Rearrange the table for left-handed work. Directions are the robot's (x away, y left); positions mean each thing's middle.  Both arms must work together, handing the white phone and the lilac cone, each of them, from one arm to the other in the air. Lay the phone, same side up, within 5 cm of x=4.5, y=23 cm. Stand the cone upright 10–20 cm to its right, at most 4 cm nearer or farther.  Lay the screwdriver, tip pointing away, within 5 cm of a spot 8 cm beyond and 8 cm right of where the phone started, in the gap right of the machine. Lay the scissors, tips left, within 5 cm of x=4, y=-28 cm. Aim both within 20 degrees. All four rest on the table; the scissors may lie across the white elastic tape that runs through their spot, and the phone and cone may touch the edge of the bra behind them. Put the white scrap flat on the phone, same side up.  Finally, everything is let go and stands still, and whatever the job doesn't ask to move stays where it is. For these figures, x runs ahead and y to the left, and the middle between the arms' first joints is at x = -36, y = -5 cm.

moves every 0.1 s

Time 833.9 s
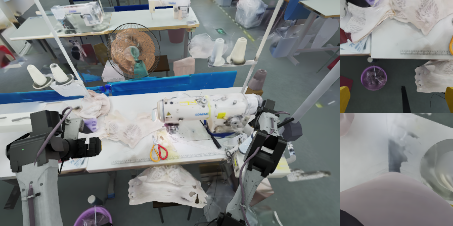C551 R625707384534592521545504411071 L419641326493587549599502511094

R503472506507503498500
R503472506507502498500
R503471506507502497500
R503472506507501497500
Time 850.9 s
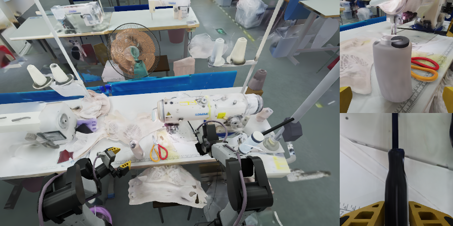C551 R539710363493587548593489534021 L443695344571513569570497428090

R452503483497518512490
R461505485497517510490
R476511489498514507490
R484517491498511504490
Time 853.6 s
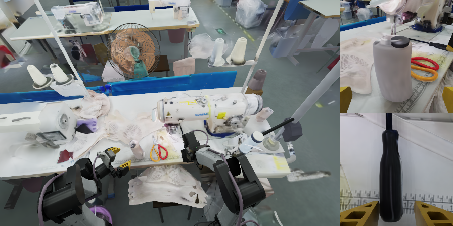C551 R524714353495590542599498515034 L443695344571513569570497428090

R528434510515526500500
R539446516517534498500
R545461518517539497500
R551477518516542496500
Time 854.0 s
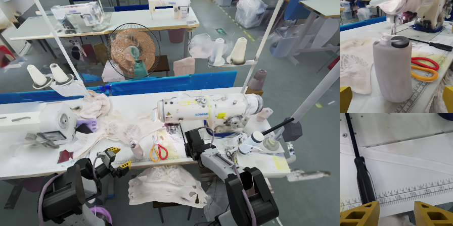C551 R534703356513584553599495485034 L443695344571513569570497428090

R553483517516543496500
R553488518517543496500
R554494518516543496500
R554498518516543495500
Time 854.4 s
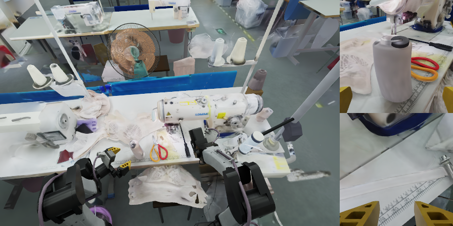C551 R550703359539576551584493446034 L443695344571513569570497428090

R553497519517543495500
R552496519518543494500
R552496519519542494500
R537493513515530495500
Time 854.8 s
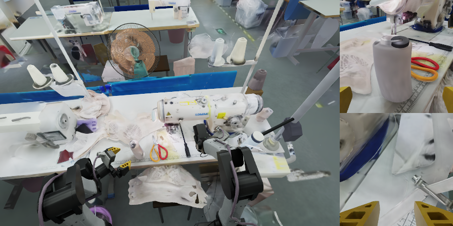C551 R565707364562568539555498416034 L443695344571513569570497428090

R521491507511518497500
R509488505507509498500
R505489506505505498500
R505491506503503498500
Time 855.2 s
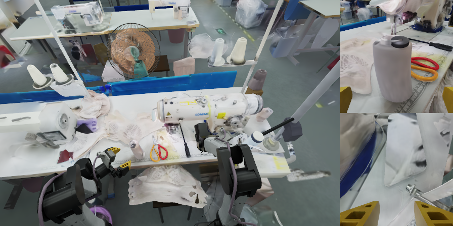C551 R568706364567565536546502411034 L443695344571513569570497428090

R504492506503503498500
R503494504
R503497502
R502499501
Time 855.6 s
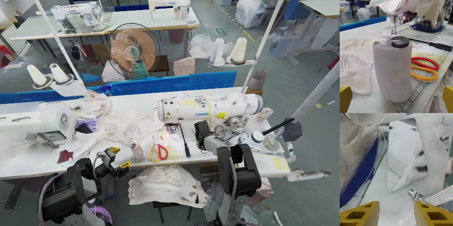C551 R569704366569563537544504410034 L443695344571513569570497428090

hold
hold
hold
hold
R503509502499505503466
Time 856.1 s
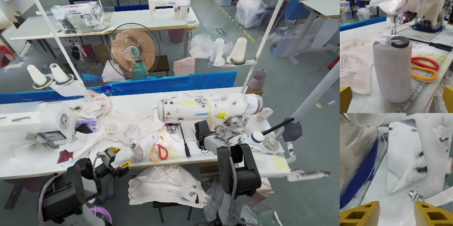C551 R569704366569563536544503410022 L443695344571513569570497428090

R506517504499510506466
R508522506500514508490
R506522506502515509500
R504519506503513508500
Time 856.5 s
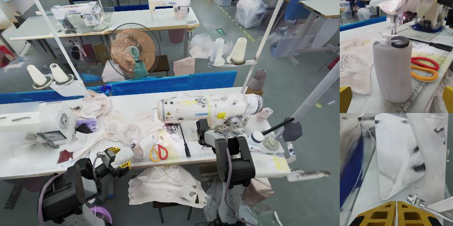C551 R572710367570567524531501405000 L443695344571513569570497428090

R502517505504512508500
R500516503503509507500
R499515502503506506500
R498515501502504505500
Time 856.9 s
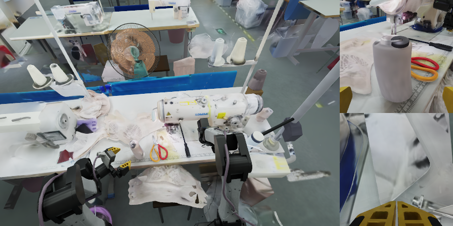C551 R574715368569570519522505402000 L443695344571513569570497428090

R498515499501503504500
R498511500501502504500
R498507501501501503500
R498504502
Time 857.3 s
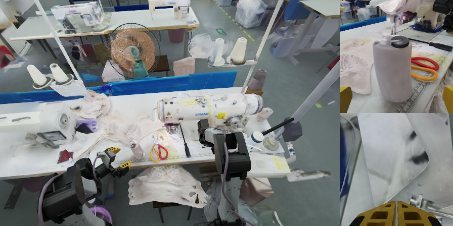C551 R574717368569571517519504402000 L443695344571513569570497428090

R497504502
R497503502
R497503502
R498502502
R498502501
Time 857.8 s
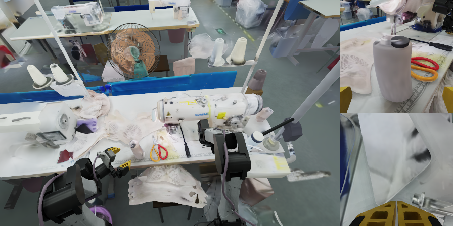C551 R573718368568572517519506402000 L443695344571513569570497428090

hold
hold
hold
R500501502499496500500
R501501504499492500500
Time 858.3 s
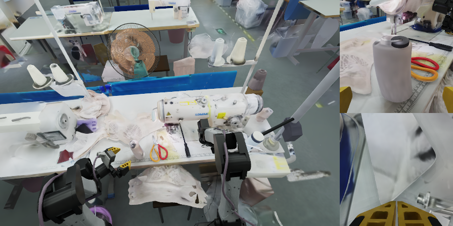C551 R573718370567572520520509402000 L443695344571513569570497428090

R502501503497488500500
R504502497494486499500
R504501494493484500500
R502501494494484500500
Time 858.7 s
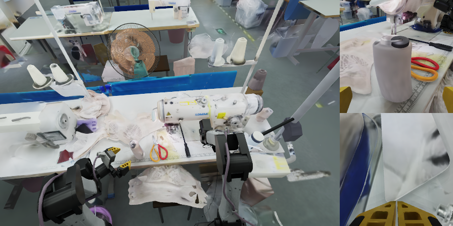C551 R574718374565570530531511406000 L443695344571513569570497428090

R501501494494483501500
R500502494495483501500
R500502495495483501500
R500502495495483501500
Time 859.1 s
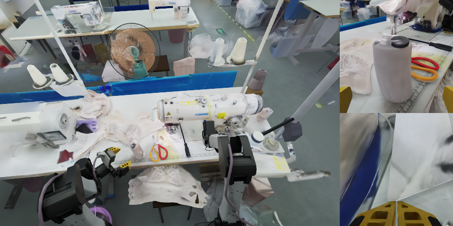C551 R575718376560570539544513411000 L443695344571513569570497428090

R499501495495483501500
R498501495495482501500
R498501496495482500500
R498502496496482500500
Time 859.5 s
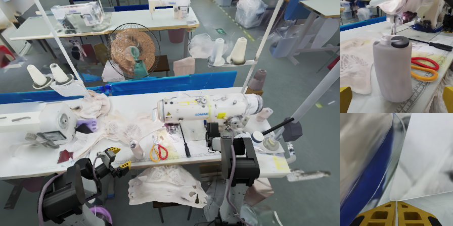C551 R575718377553570547555513418000 L443695344571513569570497428090

R498502496496482500500
R497502496496482500500
R497501497497482500500
R496501498498483500500
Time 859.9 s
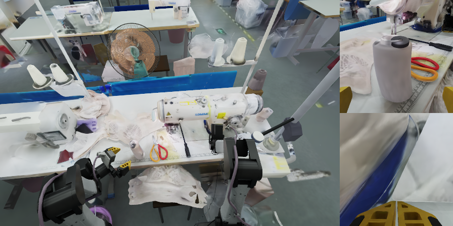C551 R576718379546569555566515427000 L443695344571513569570497428090

R496502495498487500500
R495502493497490500500
R491499486496496499500
R488497481496501497500
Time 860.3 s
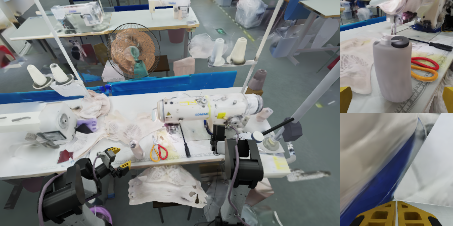C551 R576718380543569557570514430000 L443695344571513569570497428090

R495487483497506492500
R503477489499511488500
R507477493501509490500
R506477499503506493500
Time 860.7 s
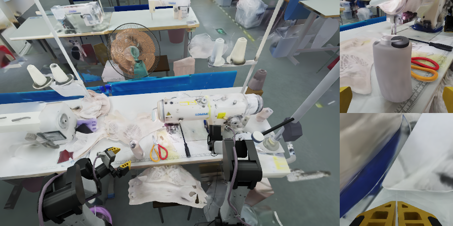C551 R576717376553568550566504425000 L443695344571513569570497428090

R503480501504503496500
R500481502504501497500
R499482502504501498500
R498483502504500498500
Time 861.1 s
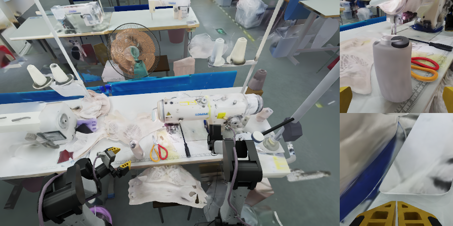C551 R577715376555567550565504424000 L443695344571513569570497428090

R498486502503500498500
R498492501
R499498500
hold
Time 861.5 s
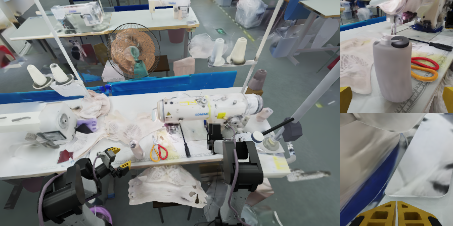C551 R577712376556565552565505424000 L443695344571513569570497428090

hold
hold
R505501497500506498524
R510502494501511496524
R516502494501516495515
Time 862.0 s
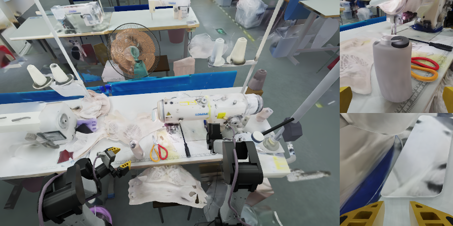C551 R578711375560563549561503421024 L443695344571513569570497428090

R520506494501518495500
R523510494499518495500
R525515493498517496500
R524515494497514498500
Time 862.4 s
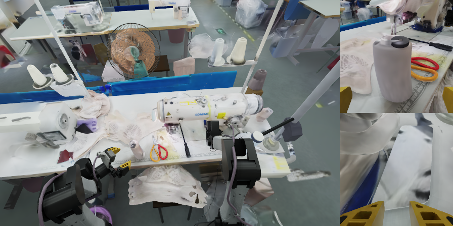C551 R583710375570560539549501413024 L443695344571513569570497428090

R523513495498513499500
R518513495498510499500
R512513496498506499500
R508518495498504500500
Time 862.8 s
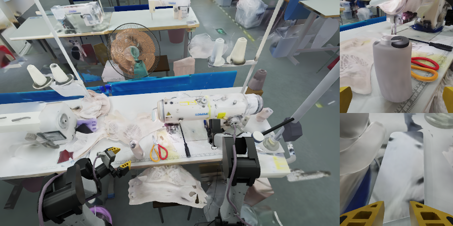C551 R586710375573559535542501409024 L443695344571513569570497428090

R507521495497503500500
R507524495497503500500
R507524495497503500500
R507521494497502500500
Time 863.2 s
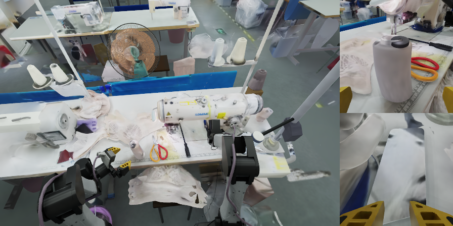C551 R586712375573559534542502409024 L443695344571513569570497428090

R507519494496502500500
R507518493496502500500
R507518493496502500500
R507518493496502500500
R507518493496502500500
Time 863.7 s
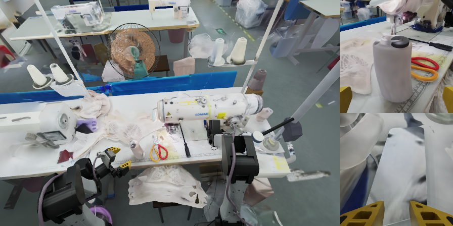C551 R587714375573559534541501409024 L443695344571513569570497428090

R505515493496502500500
R503509495
R501506496
R500506497
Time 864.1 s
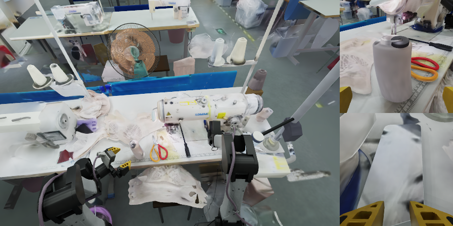C551 R588715374574559532540499408024 L443695344571513569570497428090

R500506497
R500506498
R499506498
R499506498
R499506498
R499506498
R499505498
R499505499
R499505499
R499505499
R499505499
R499505499
R499505499
R494505499498496502500
R489505499497492503500
